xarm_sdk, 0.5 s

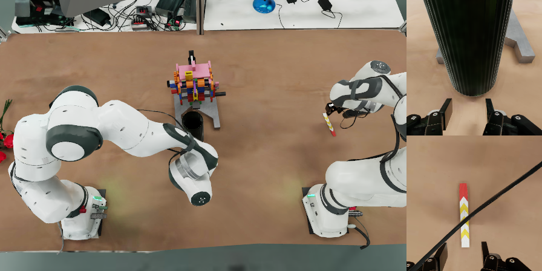R 400 -621 84, 0 0 -100, -22 98 0, 50. L 222 42 49, 75 8 -66, 10 -100 -1, 44. Camera -177 3 1172, 39 0 -92, -1 -100 0
right.set_servo_cartesian([400.4, -621.2, 83.8, 179.9, 0.2, -167.3])
right.set_gripper_position(502)
left.set_servo_cartesian([222.4, 42.0, 49.0, -179.2, -49.0, 4.9])
left.set_gripper_position(447)

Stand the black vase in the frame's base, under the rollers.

right.set_servo_cartesian([400.6, -621.1, 83.6, 179.9, 0.2, -167.3])
right.set_gripper_position(499)
left.set_servo_cartesian([238.2, 37.8, 45.5, -179.5, -50.8, 5.4])
left.set_gripper_position(452)
